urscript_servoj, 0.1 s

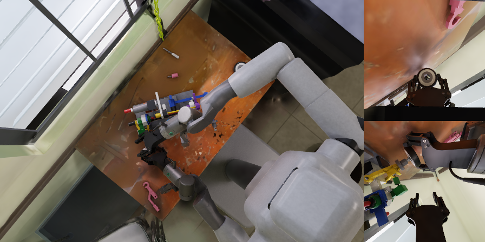R joints 80 14 -109 -81 -67 -6 6, 466 190 170, 31 78 -54, -73 56 39, 48. L joints 18 3 9 -112 -133 -38 25, 435 185 43, 77 -1 -64, 44 74 51, 67. Camera 368 78 1330, 3 -6 -100, -78 -62 1
servoj([1.4013, 0.2396, -1.8973, -1.4143, -1.1747, -0.1100, 0.1051]) # right
rq_move(86) # right
servoj([0.3083, 0.0544, 0.1539, -1.9610, -2.3184, -0.6706, 0.4449]) # left
rq_move(18) # left

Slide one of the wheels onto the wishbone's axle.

rq_move(85) # right
servoj([0.2945, 0.0520, 0.1621, -1.9519, -2.3129, -0.6784, 0.4461]) # left
rq_move(164) # left
